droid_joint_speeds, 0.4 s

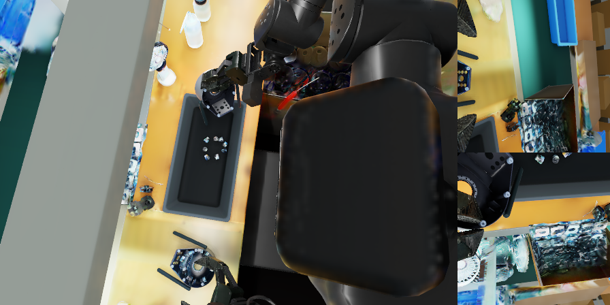R joints -5 -91 68 -135 -2 32 -26, 308 -319 203, 73 18 -66, 68 -9 72, 8. L joints 58 9 5 -144 4 26 -5, 272 225 225, 81 -13 -58, -17 -99 -2, 95. Camera 183 26 1014, 3 -19 -98, -99 -14 0

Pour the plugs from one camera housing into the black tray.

[-0.02, -0.13, 0.10, 0.46, -1.13, -0.95, -0.36, 1.00, 0.00, 0.00, 0.00, 0.00, 0.00, 0.00, 0.00, 0.00]
